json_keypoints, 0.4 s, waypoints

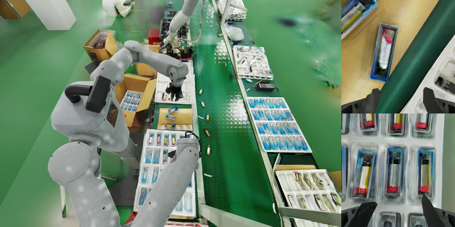R 365 -109 205, 1 21 -98, 100 -3 1, 45. L 328 320 120, -7 -4 -100, -54 84 0, 41. Camera 307 -283 917, -1 52 -86, 100 0 -1
{"right": {"points": [363.9, -134.4, 322.0, 333.0, -108.1, 204.5, 397.8, -110.1, 204.9]}, "left": {"points": [336.6, 325.4, 239.9, 311.7, 346.0, 120.3, 344.6, 294.2, 120.3]}}

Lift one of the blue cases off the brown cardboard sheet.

{"right": {"points": [364.5, -134.3, 321.1, 333.9, -108.6, 203.6, 397.7, -110.5, 203.9]}, "left": {"points": [321.5, 308.0, 235.1, 310.6, 337.7, 115.3, 331.2, 279.9, 114.8]}}
